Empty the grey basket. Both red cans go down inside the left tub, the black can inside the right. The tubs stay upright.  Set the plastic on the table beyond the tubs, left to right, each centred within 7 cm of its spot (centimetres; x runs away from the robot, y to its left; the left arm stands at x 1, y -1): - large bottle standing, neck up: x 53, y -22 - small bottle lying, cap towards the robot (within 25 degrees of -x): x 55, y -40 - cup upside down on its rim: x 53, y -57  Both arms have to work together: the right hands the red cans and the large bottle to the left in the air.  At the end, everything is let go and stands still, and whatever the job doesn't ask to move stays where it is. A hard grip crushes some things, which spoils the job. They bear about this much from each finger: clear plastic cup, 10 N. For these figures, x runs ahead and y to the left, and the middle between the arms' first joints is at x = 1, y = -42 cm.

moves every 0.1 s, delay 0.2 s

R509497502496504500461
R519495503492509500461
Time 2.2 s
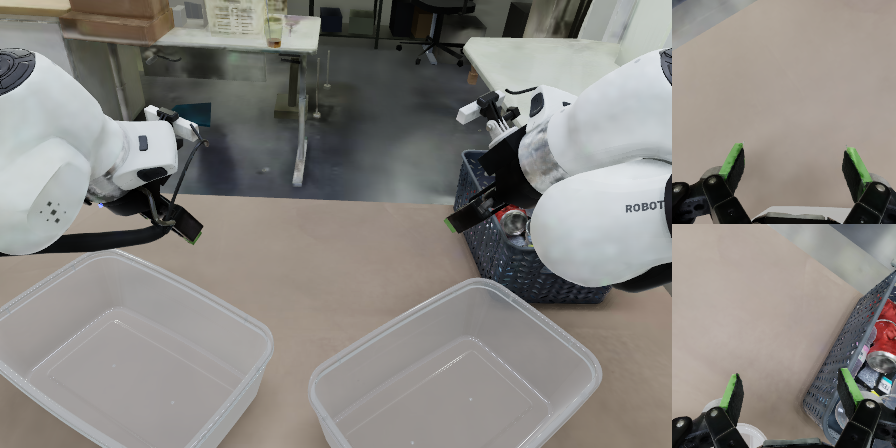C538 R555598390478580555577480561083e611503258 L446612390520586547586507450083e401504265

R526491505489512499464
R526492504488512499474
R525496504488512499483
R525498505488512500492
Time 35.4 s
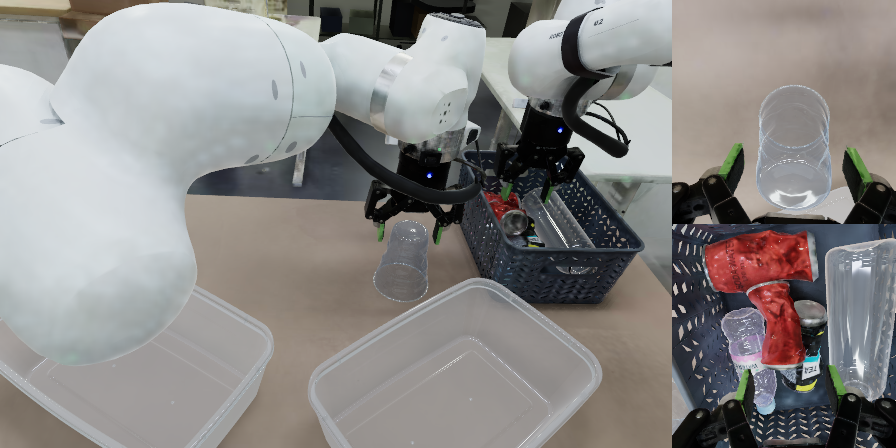C538 R591617424501600500600499496075e598513310 L537620397500600499600500501083e458542309

R499515503 L499470499
R499511502 L498480500
R500509501 L499489501
R499507502 L499489501
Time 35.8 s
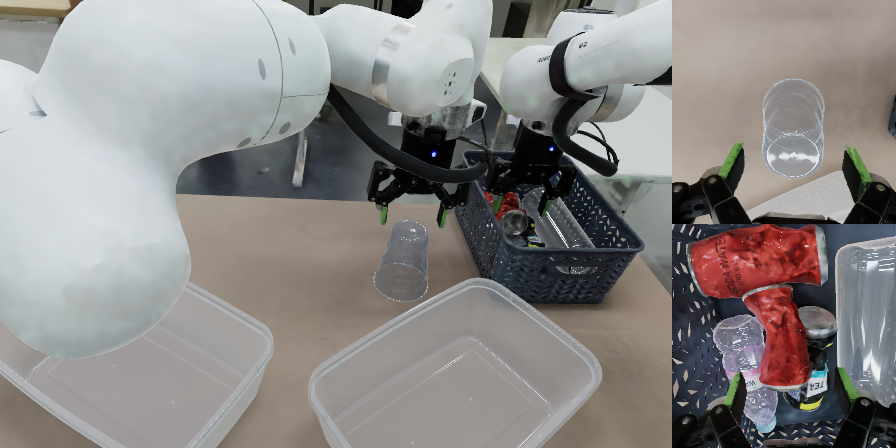C538 R591623424501600499600499497080e597514312 L538611397501600499600499501083e457541309

R499507502 L499488500
R499506502 L500490500
R499506502 L500492500
R499505502 L499493501
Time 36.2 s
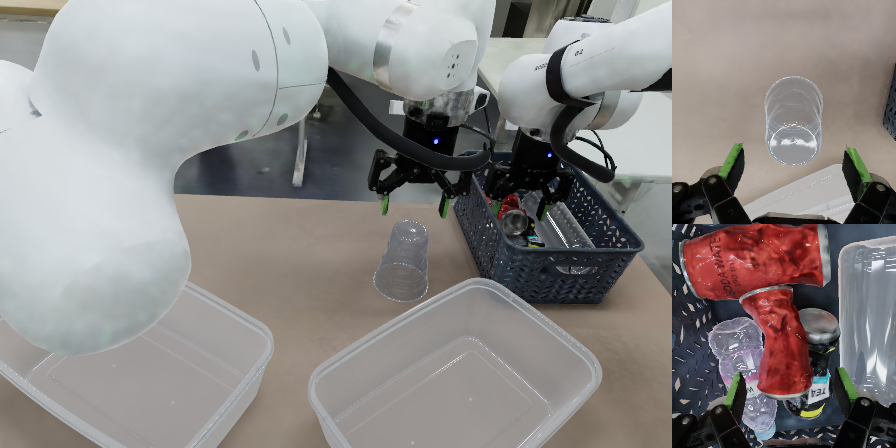C538 R591625424501600499600499497080e597515313 L538606397501600499600499501083e457541310

R500505502 L499493500
R500505501 L499493500
R499504501 L500495500
R499503502 L499498500
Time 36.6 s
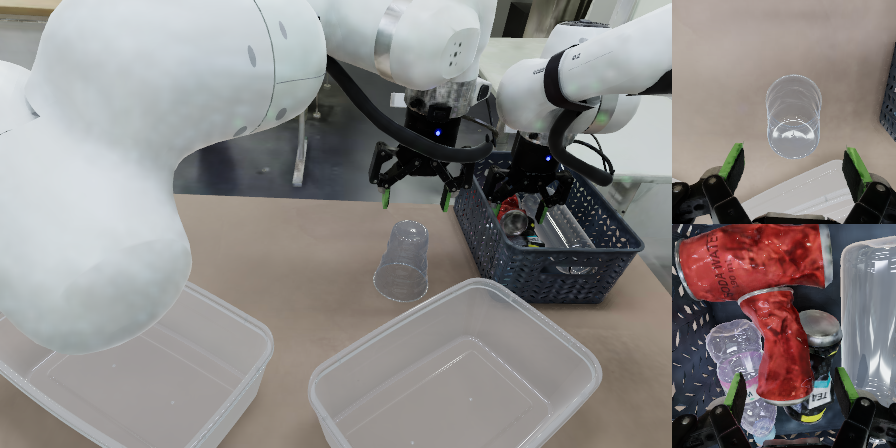C538 R591627424501600499600499497080e597515313 L538603397501600499600499501083e457542310

R499502502
R500501502
R499501502
R499501502
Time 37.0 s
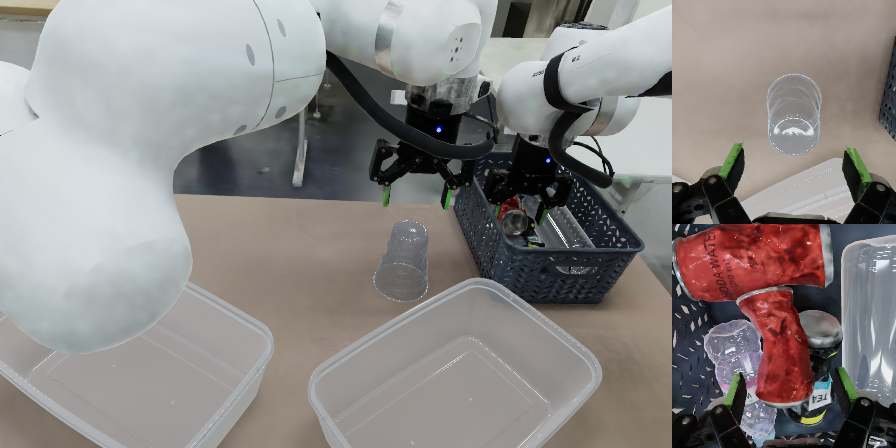C538 R591627424500600499600500497080e597515314 L538603397500600499600500501083e457542310

R499501502
R499501502
R500501502
hold
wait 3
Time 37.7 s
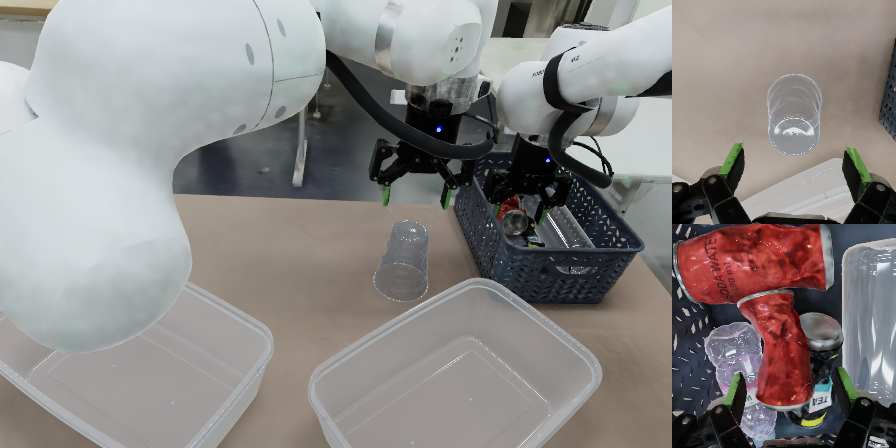C538 R591627424500600499600500497080e597515314 L537603397500600499600500501083e456541310

R500500500500500500460 L499497503501499497500
R500500500500500500460 L497493505501498494500
R500500500500500500460 L494490506501498491500
R500500500500500500460 L493490506500499490500
R500500500500500500460 L494491507501498490500
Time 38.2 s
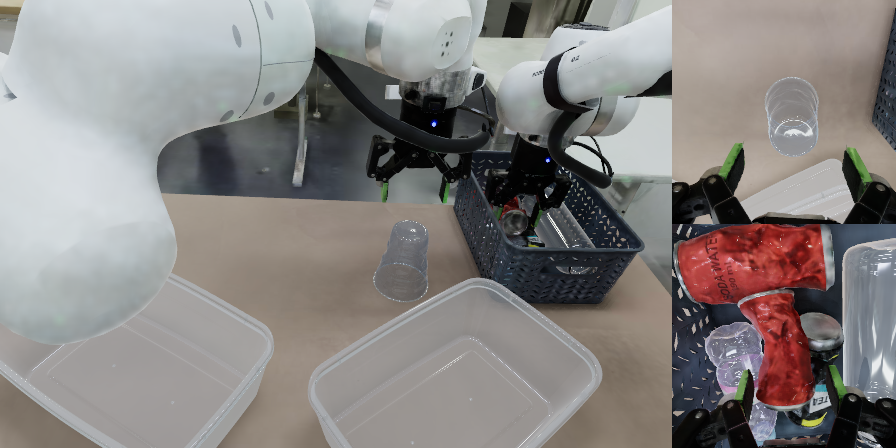C538 R591627424500600500600500497058e597515314 L536600399507600501600493503083e453537308

R500500500500500500460 L494491507501498490500
R500485500500500500460 L496491506501499490500
R500470499500501500460 L495491506501499491500
R500467498500501500460 L496494506501499493500
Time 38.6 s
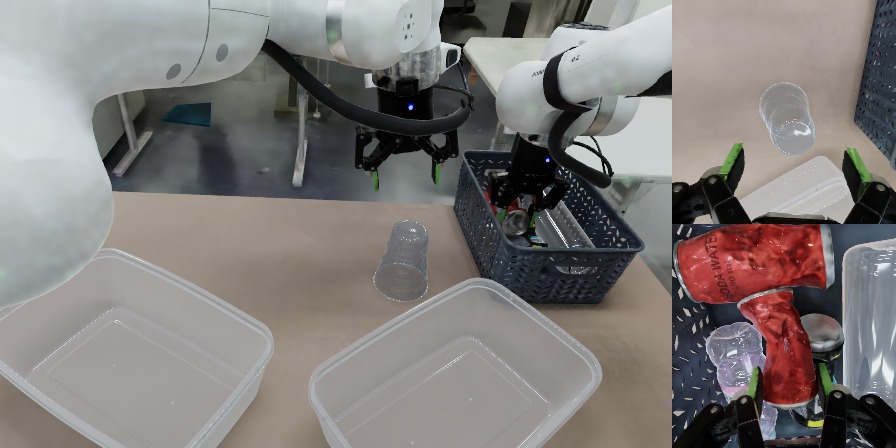C538 R591626425500600500600500497050e598515313 L534595401521598503598479506083e447529306

R501469497500500501490 L497495504500499494500
R501471499500500502490 L498494504500499493500
R501463499500500503490 L496493506501499493500
R500474498 L497495503501499495500
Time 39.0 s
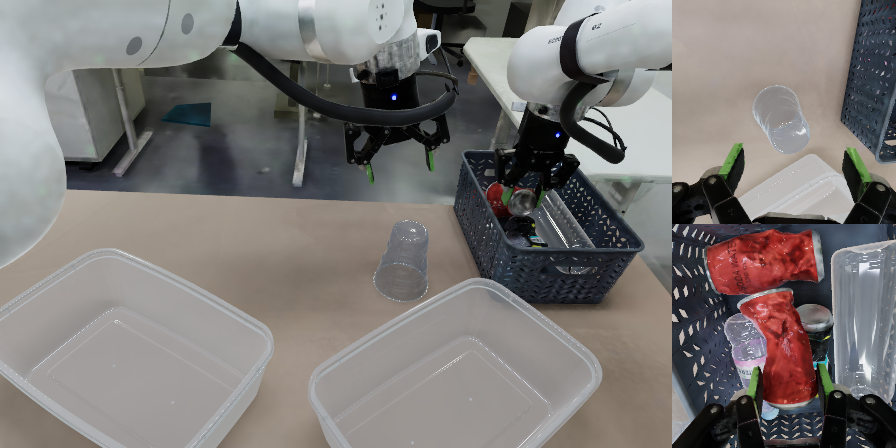C538 R591610425497600501600503496050e599512309 L532592404532595504595468508083e442524304

R500479498499500503490 L498496502500499495500
R499475499499500505490 L499495505500499494500
R499461499500499506490 L495493507501499493500
R500474497500499504490 L497495504501499496500
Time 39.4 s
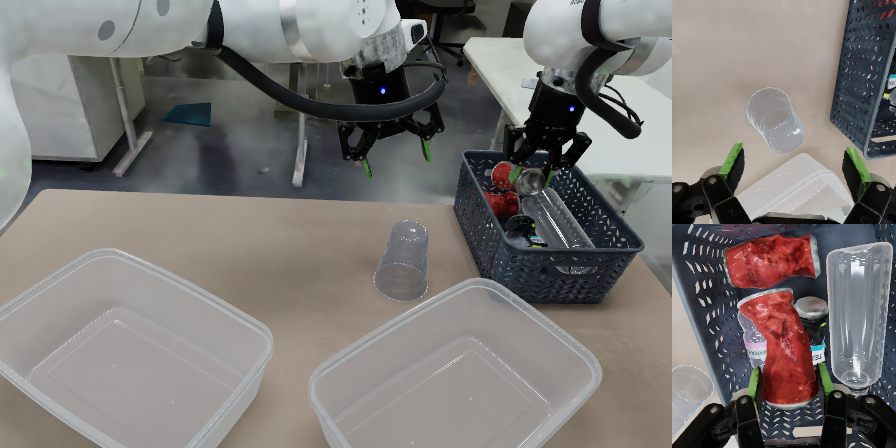C538 R591601425493600500600507496050e601511306 L531590405537593505592462509083e440522303

R492481496500500506490 L498495502501499495500
R485479496500500510490 L498494505501499493500
R484469494500499511490 L494493506501499492500
R481475490499499512490 L493491507500498492500
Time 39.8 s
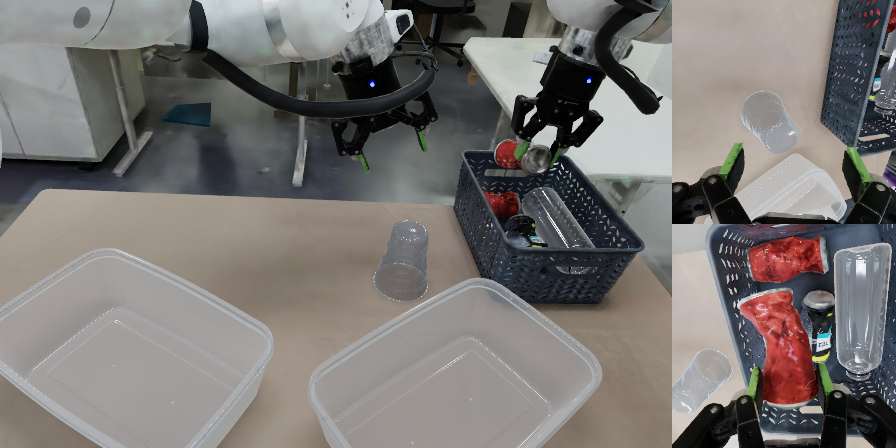C538 R587590424482598501598518497050e603510304 L530587407545589507589455510083e437520302

R474486491499499513490 L496489507501498490500
R469492491500499514490 L494489509501498489500
R469492488501500514490 L492490508501498489500
R469494487501500514490 L494489508501498490500
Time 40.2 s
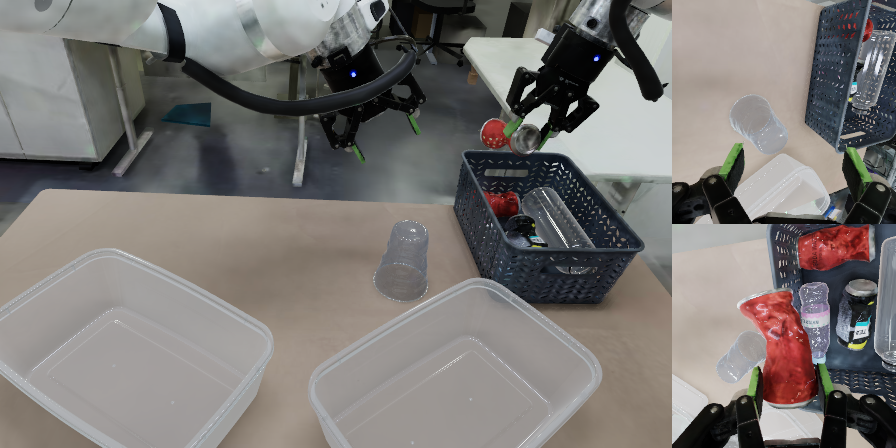C538 R575582420462592500592538498050e604508300 L527582410557582509581442512083e432517301

R469496488500500514490 L495488508502497490500
R469496489500499514490 L494488508502497489500
R469495490501499515490 L493489508501498489500
R469494489501500515490 L492489509501498489500
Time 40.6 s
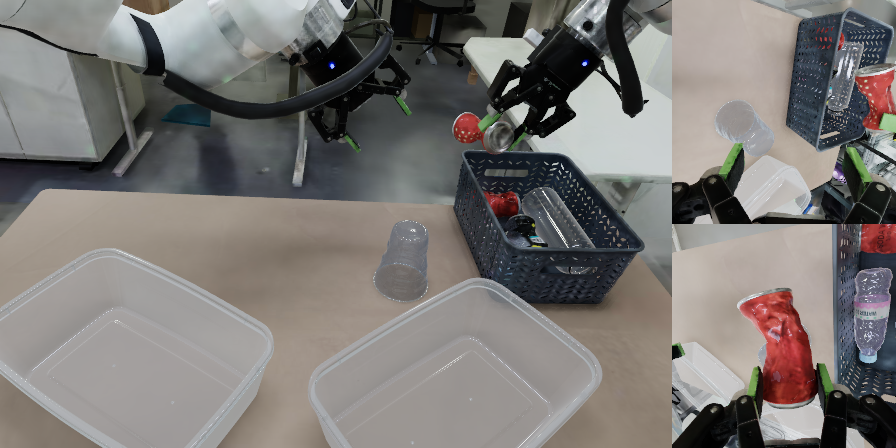C538 R563580416446584499584554499050e605507297 L525578413567573513572432514083e428515300

R469495488500500514490 L493488510502498490500
R469495488500499514490 L494489508502498490500
R470495490501499514490 L494490507501498490500
R483497494501500508490 L496494506501499494500
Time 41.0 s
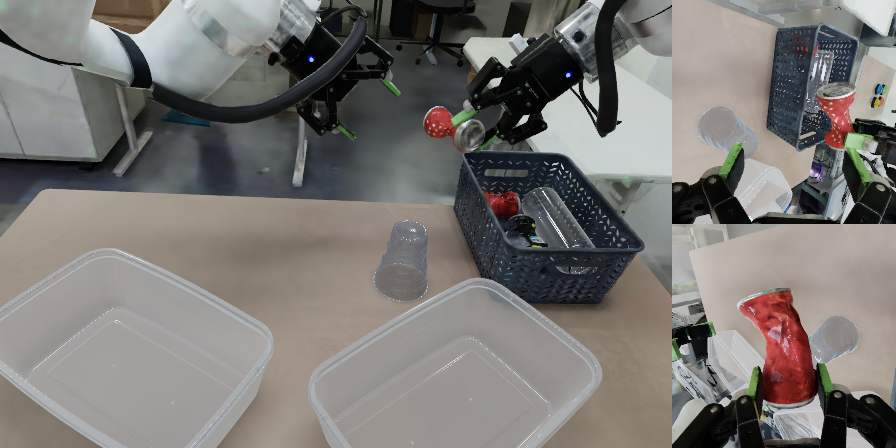C538 R550577411429570499570571500050e605506295 L522573416576563516561422514083e425514299

R485497494500501506490 L497496504501499496500
R483495493500500507490 L498495503500499496500
R482497492500499508490 L496496505501499496500
R488499495500500506490 L496497504501499497500
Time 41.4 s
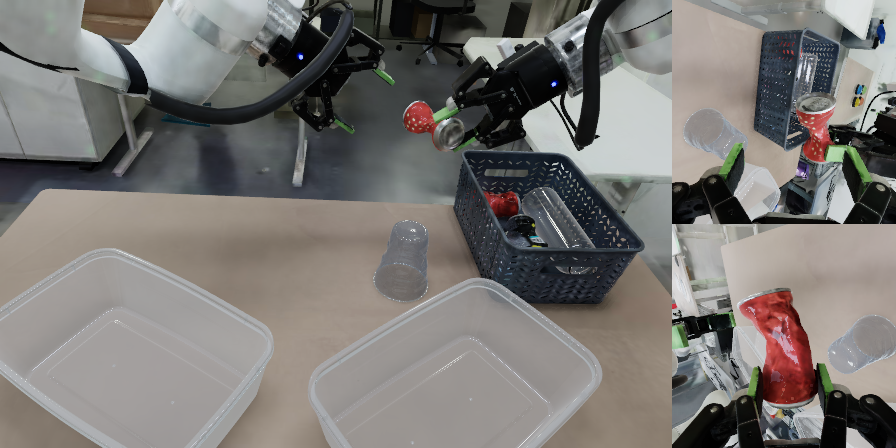C538 R542576409421561499561579500050e605506294 L521570417580557518555418515083e424513299

R490498496500500505490 L499497502
R491499495500500504490 L499498502500499498500
R492499496500500503490 L498498503
R493498496500500503490 L497499503501499498500
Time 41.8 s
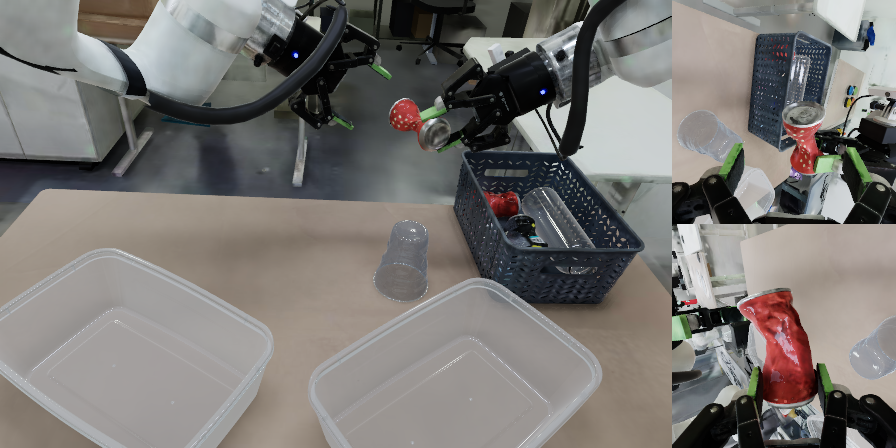C538 R537575408416555499555584500050e604506294 L520569418582554518552416515083e423513299

R493498496500500503490 L498498503
R493499496500500503490 L498499502500499498500
R495499497 L499499502
R497499498 L498499502
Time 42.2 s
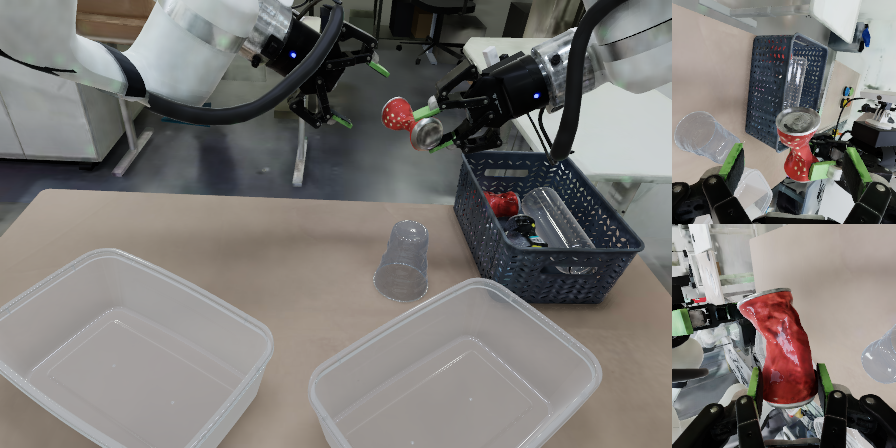C538 R534575407414551499551586500050e604506293 L520569419583553519550415515083e423513299

R499499498 L499499502
L499499502
hold
L499500502
L499500502
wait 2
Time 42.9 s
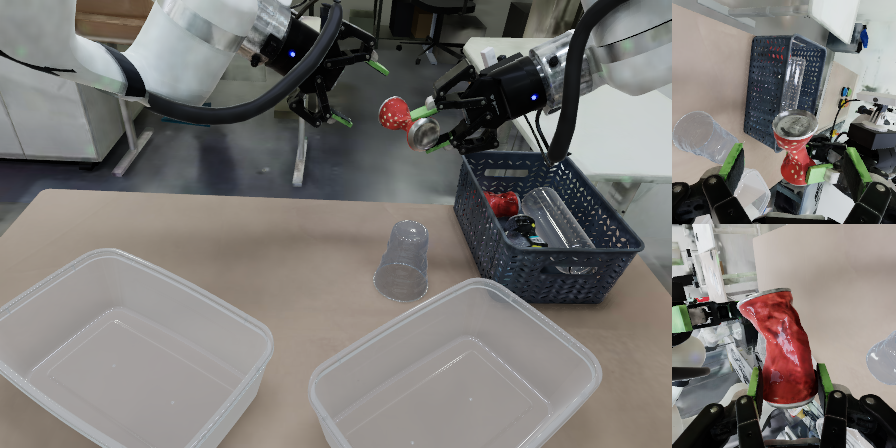C538 R534575406414551499551586500050e604506293 L520568419583552519550415515083e423513299

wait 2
L508505501503498500500
L516509502506496500500
L514509500504496500500
L511507501502498500500
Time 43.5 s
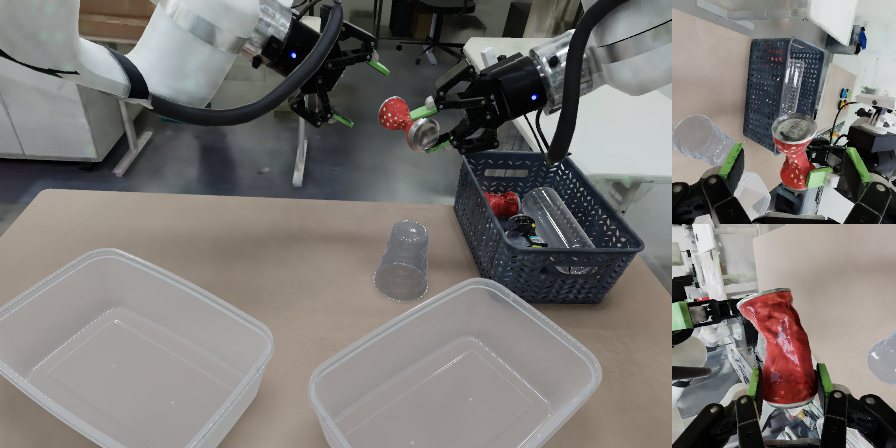C538 R534575406414551499551586500050e604505293 L523570420583551523550414513083e424513299

L506504504
L511506504502499500500
L510505502
L507503501
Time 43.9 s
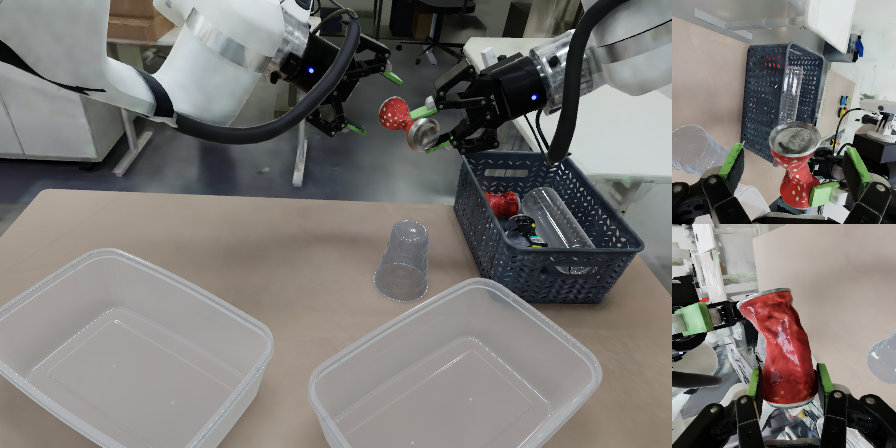C538 R534575406414551499551586500050e604505293 L527573420582551526550414512083e426514300

L505503502
L506504503
L507504503
L506503502
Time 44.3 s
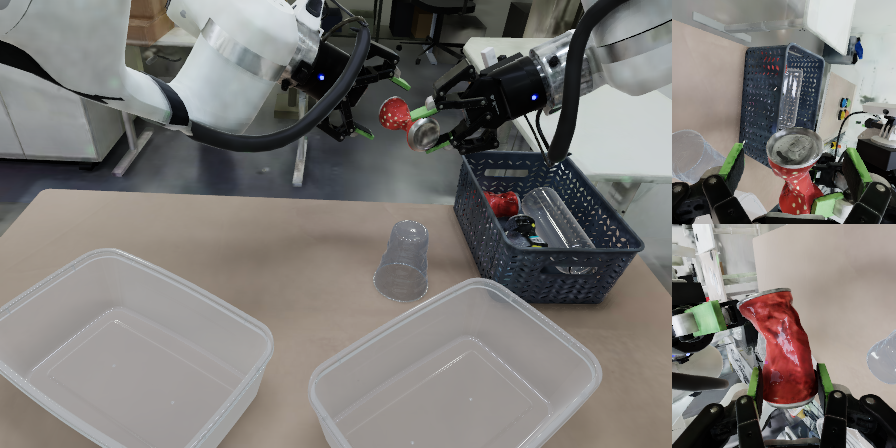C538 R534575406414551499551586500050e604505293 L529575421582551527549414512083e428516301

L505502502
L503501501
hold
hold
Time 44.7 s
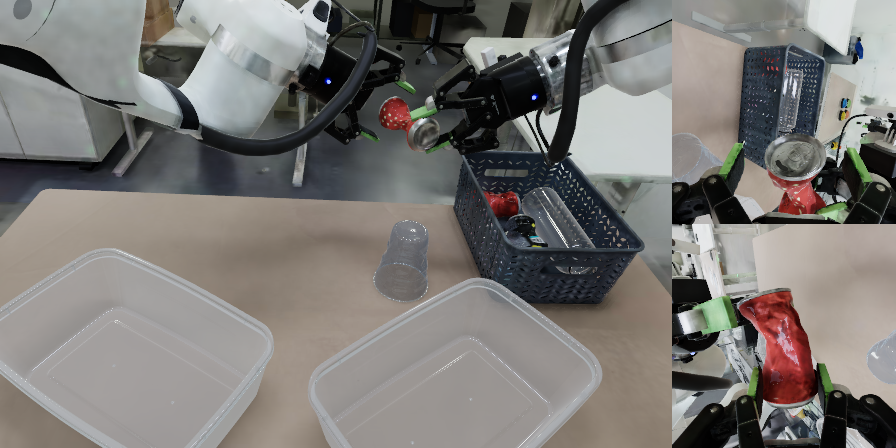C538 R534575406414551499551586500050e604505293 L531575422582551527549414512083e430517302

hold
L500500499500499500460
L500500499500499500460
L500499499500499500460
